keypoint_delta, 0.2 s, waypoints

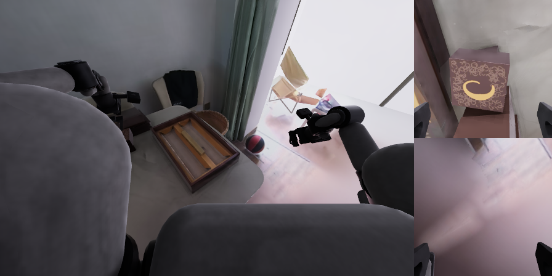R 420 454 429, 16 88 45, 97 -22 7, 89. L -355 354 443, -6 99 14, 40 15 -90, 89. Base. Camera 543, 0 72 70, 100 0 0

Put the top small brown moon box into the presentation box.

R501499501498500498498502500 L485526496492501505508495511 B500500500
